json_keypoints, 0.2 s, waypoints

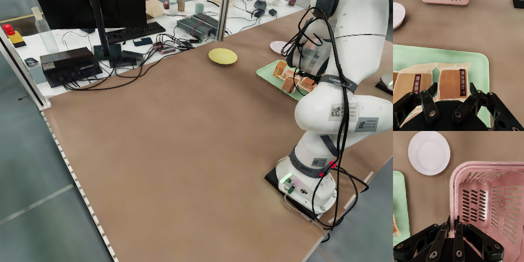R 401 -408 140, 0 1 -100, 1 -100 -1, 18. L 296 -49 35, 6 -40 -91, -99 -14 0, 87. Camera -61 1135 766, 47 -46 -76, -63 -77 8
{"right": {"points": [401.3, -408.1, 259.8, 401.2, -388.7, 139.9, 401.5, -426.4, 139.7]}, "left": {"points": [289.2, -1.1, 144.3, 242.7, -56.8, 34.7, 349.2, -42.1, 34.7]}}

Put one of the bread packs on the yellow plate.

{"right": {"points": [399.0, -409.5, 259.8, 398.5, -399.1, 139.8, 398.6, -419.1, 139.7]}, "left": {"points": [289.4, -8.5, 140.3, 253.1, -63.7, 31.0, 339.5, -50.3, 30.5]}}
